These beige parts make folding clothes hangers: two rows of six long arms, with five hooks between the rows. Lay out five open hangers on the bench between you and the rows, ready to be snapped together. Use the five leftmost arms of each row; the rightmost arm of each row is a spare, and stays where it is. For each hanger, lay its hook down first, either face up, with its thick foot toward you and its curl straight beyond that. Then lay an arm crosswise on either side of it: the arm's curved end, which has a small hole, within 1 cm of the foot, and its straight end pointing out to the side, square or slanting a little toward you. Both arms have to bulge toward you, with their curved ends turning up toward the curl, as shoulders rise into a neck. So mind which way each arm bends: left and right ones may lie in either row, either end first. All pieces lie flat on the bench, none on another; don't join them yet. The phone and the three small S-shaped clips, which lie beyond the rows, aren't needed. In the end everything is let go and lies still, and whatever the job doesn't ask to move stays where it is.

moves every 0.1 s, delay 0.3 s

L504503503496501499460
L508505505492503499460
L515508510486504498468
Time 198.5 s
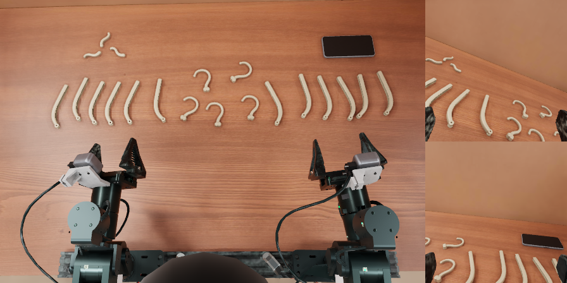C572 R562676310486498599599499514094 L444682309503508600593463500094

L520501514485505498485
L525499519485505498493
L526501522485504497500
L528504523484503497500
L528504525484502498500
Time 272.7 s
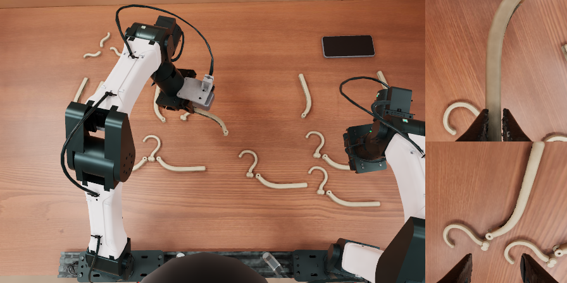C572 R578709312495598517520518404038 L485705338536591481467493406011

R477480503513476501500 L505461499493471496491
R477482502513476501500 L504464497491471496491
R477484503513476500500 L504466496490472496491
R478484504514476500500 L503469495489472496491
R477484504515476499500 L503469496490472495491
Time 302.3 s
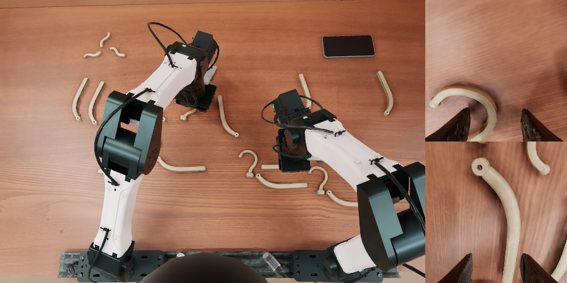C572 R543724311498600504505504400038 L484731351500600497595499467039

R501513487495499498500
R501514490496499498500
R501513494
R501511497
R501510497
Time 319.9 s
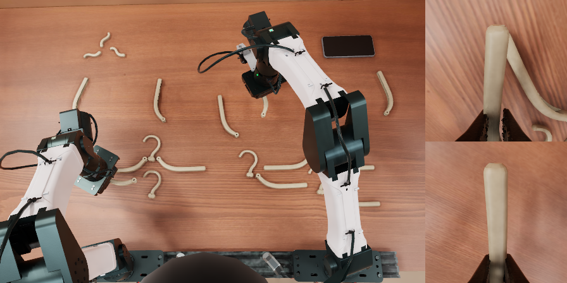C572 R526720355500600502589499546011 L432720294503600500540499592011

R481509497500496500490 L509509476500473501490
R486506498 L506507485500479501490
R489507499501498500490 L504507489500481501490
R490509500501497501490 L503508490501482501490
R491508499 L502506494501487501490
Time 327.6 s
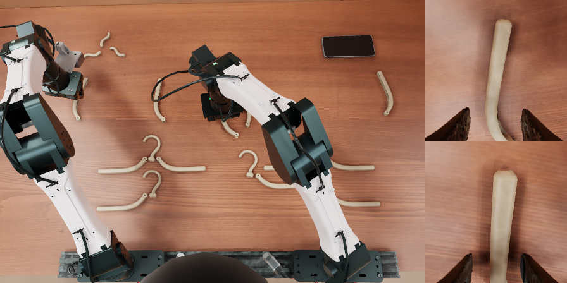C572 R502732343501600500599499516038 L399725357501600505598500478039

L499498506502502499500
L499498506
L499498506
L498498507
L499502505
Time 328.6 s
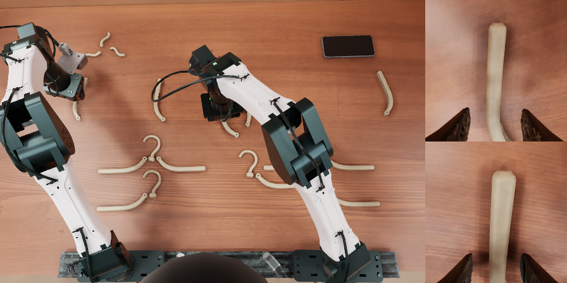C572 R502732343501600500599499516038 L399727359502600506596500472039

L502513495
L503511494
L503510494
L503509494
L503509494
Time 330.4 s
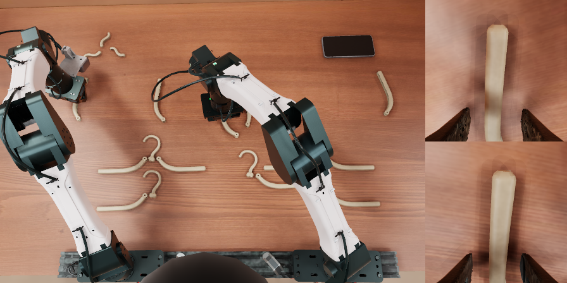C572 R502732343501600500599499516038 L399731359503600506596499472039

R499500501500500500490 L501498499500500500490
R499500501500500500490 L501498499500500500491
R500500501500500500490 L501498499500500500490
R496484506503499502490 L499483505503499501490
R492469511506497504490 L496466511506499503490
R492461511506493504490 L496459512506497503490
R495458508505489504490 L496452513507494503490
R499459502505486503490 L500449515509492504490
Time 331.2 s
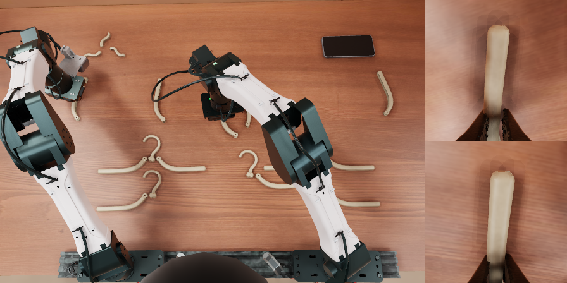C572 R501731344501600501599499516011 L399731358503600505596499472011

R502462497504483502490 L506450512508490503490
R508470488503482501490 L516457507506489503491
R514479480501481500490 L526466503505490502490
R519489473500481499490 L536476498503490502491
R519494473500481499490 L538482495502489502491
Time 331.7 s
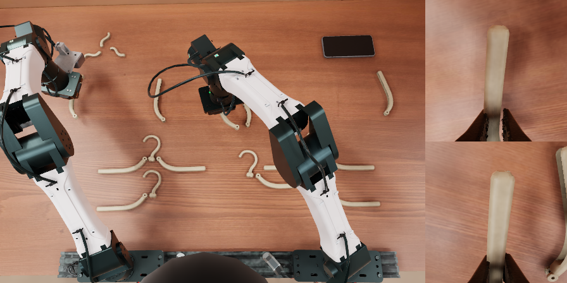C572 R501721344499600504596500528011 L400723357503600505598498479011

R520495472500481499490 L537484495503488502490
R520495473500481500490 L536483496503487502490
R519495474501481500490 L535482497504487503490
R519495475501481500490 L535482498504487503490
R519495475501481500490 L535483498504487503490
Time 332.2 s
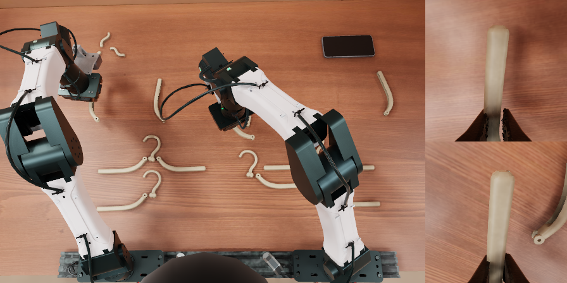C572 R510720332500600501587499550011 L417721352505600503599496490011

R520496475501481500490 L535483498504487503490
R520496475501481500490 L535483498504487503490
R520497475501481500490 L535483498505487503490
R520498476501481500490 L535484499505487503490
R521498476501481500490 L535484499505486503490
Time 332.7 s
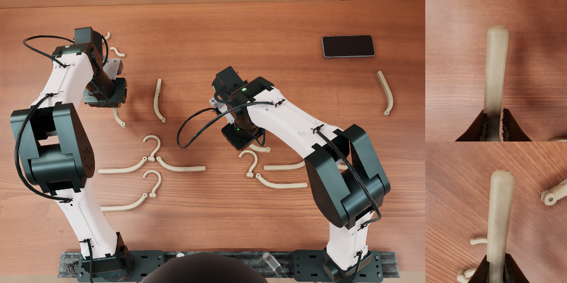C572 R517719322500600501575499566011 L432721348504600501600496500011

R521498476501481500490 L535485499505486503490
R521498475501481500490 L535485498505486502490
R520499475501482500490 L535484498506486502490
R521500475500482500490 L536484499506486502490
R521500475500482500490 L536484499506486502490
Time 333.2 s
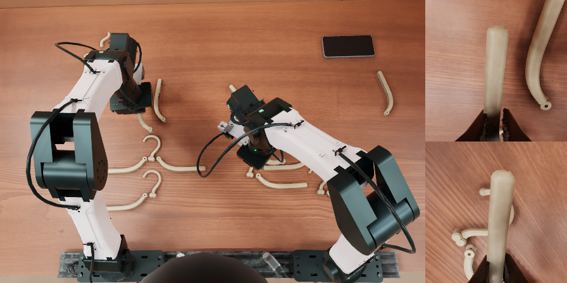C572 R525720311500600501559499581011 L449721343503600501599497511011

R520500475500481500490 L537485499506486502490
R519500475501481501490 L536486499506486502490
R519501476501481501490 L537487500506486502490
R520502475500481500490 L536488501506486502490
R519504475500481500490 L537489502506486501490
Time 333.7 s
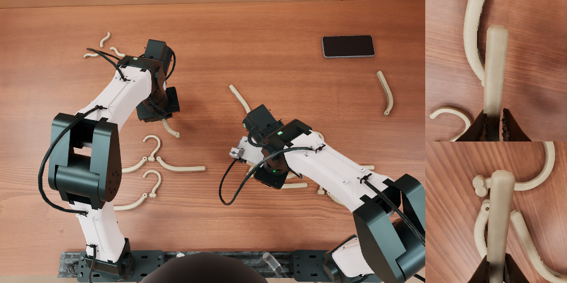C572 R533719300501600501540498591011 L465721339502600501597498523011

R518506476500481500490 L535493504506486501490
R517508478500482500490 L534496506506486501490
R515512481499482500490 L529503506506486502490
R513514483499482499490 L524509505504487502490
R509511488499486499490 L515507506503489503490
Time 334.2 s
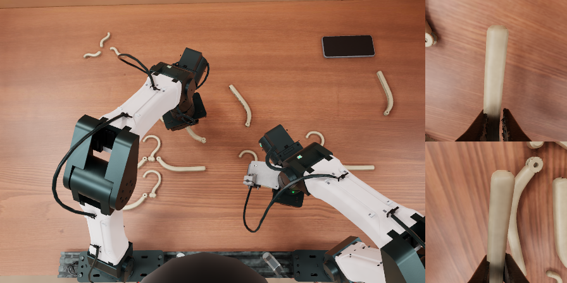C572 R541721289500600503518498598011 L481721334501600502594498535011

R507510490499487500490 L510507506503491503491
R505511492499488500490 L509507507504491503491
R505509492498491500490 L508504507504493502491
R504508493498493500490 L505504505503495502491
R503508495498495500490 L503504505503496503491
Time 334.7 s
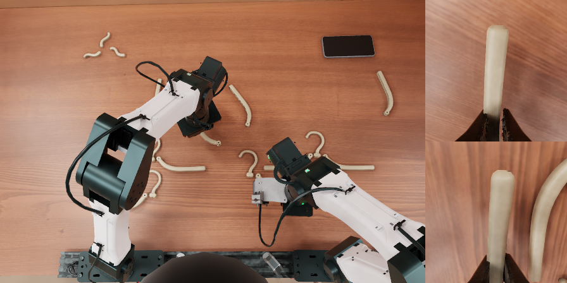C572 R545725285500600502501498600011 L488725333500600503589498545011

R503507495498496500490 L502504504502497503491
R503505495498497500490 L501504504502498503491
R503505494497498500490 L500503504502499503491
R503505495 L500502504502499503491
R502504495 L500502504502499503491
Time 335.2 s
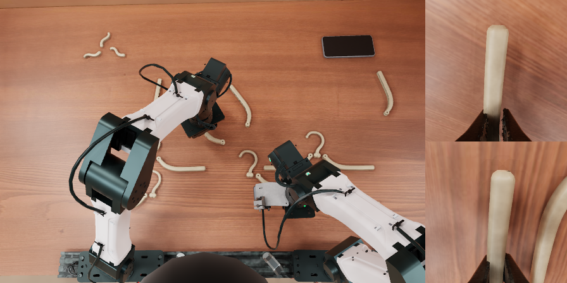C572 R545726285500600503495497600011 L489726333501600504587498549011

R502504494 L500502504502499503491
R502507495 L501505504502499502491
R502509497 L502506504
R501509498 L502507503
R501509498 L502508501
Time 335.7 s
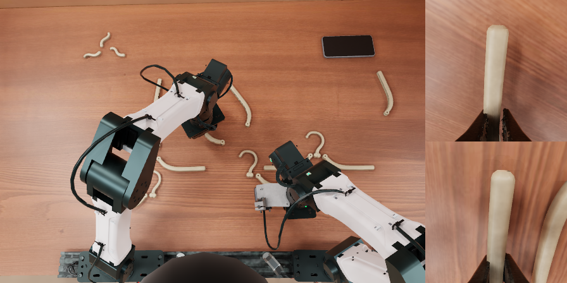C572 R546727284501600502494498600011 L489727333499600505587499549011

R501509498 L502509500
R500506498 L501507499
R500504498 L501505498
R500503499 L501504498
R500503498 L501503499
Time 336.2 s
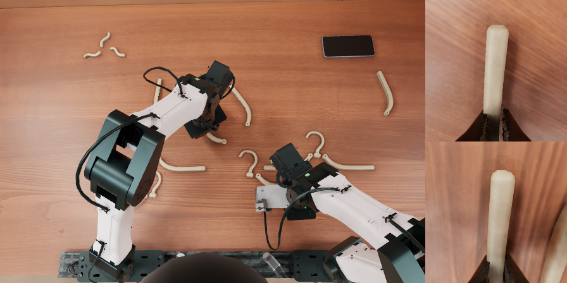C572 R546731284501600501494499600011 L490730334499600506587498550011

R500502498 L500502499
R500501498 L500502499
hold
hold
hold
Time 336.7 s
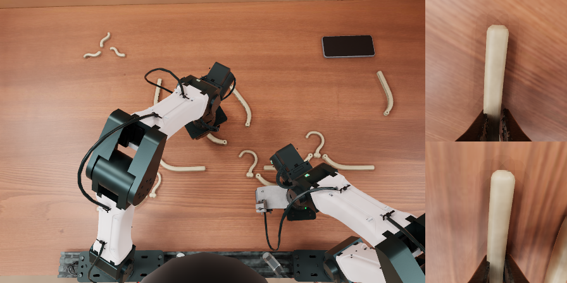C572 R547731284501600501494499600011 L490730334499600506587498550011

hold
hold
hold
L500500500500500500530
L500500500500500500530
L500500500500500500520
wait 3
L503487506503500499500
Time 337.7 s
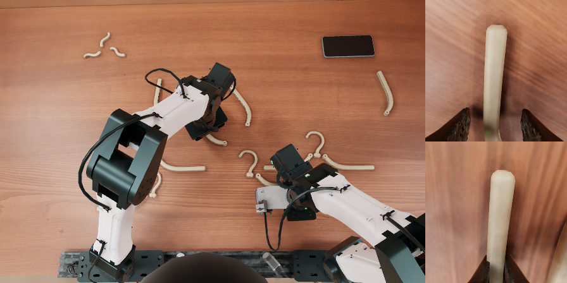C572 R547732283500600500494500600011 L490731334498600506587499550039

L507474512506500498500
L507467512507500499500
L508460514509500499500
L513458517511500500500
L518456520512499500500
L528460527512499500500
L533466531511499501500
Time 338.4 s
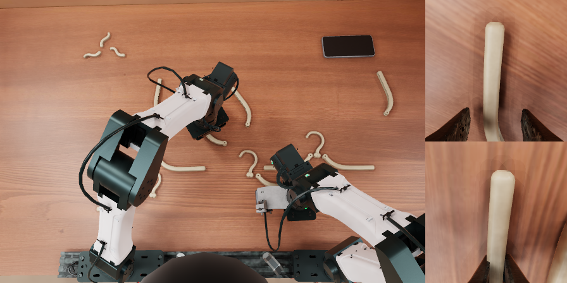C572 R547732283500600500494500600011 L491728334495600507587501549039

L537480533510498502500
L536495530507498504500
L524499521505498503500
L523497522506498502500
L525495524507498501500
